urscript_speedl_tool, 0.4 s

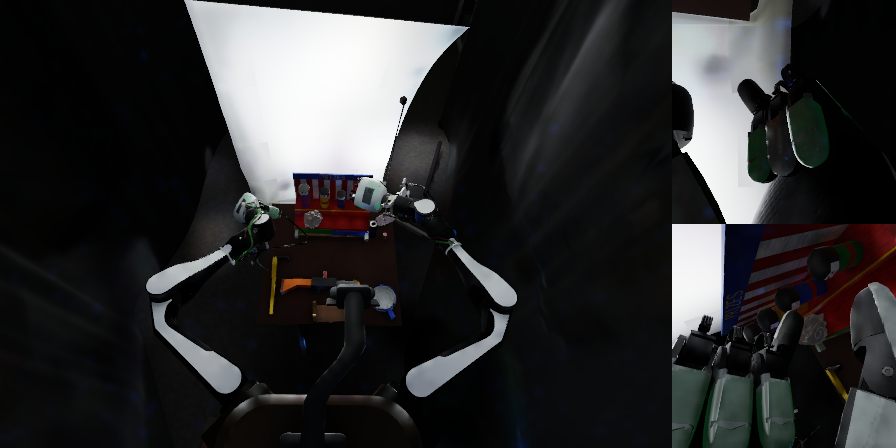R 116 922 682, -20 97 10, 92 22 -33, 43, tips 45 106 70, 47 39 75, 21 76 6, 35 74 -11, 48 72 -25. L -213 988 679, 56 48 67, -82 21 54, 40, tips 31 -103 74, 31 -37 77, 20 -73 13, 36 -71 1, 49 -73 -16. Camera 1123, 1 84 54, 100 -1 0

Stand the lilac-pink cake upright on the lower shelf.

speedl(in_tool([-0.004, 0.024, 0.002, 0.09, -0.19, 0.31]), a=5) # right
rq_move(122) # right
set_thumb([0.000, 0.000, 0.000]) # right
set_index([0.000, 0.000, 0.000]) # right
set_middle([0.000, 0.000, 0.000]) # right
set_ring([0.000, 0.000, 0.000]) # right
set_little([0.000, 0.000, 0.000]) # right
speedl(in_tool([0.014, 0.090, -0.060, 0.00, 0.00, 0.00]), a=5) # left
rq_move(133) # left
set_thumb([0.000, 0.000, 0.000]) # left
set_index([0.000, 0.000, 0.000]) # left
set_middle([0.000, 0.000, 0.000]) # left
set_ring([0.000, 0.000, 0.000]) # left
set_little([0.000, 0.000, 0.000]) # left
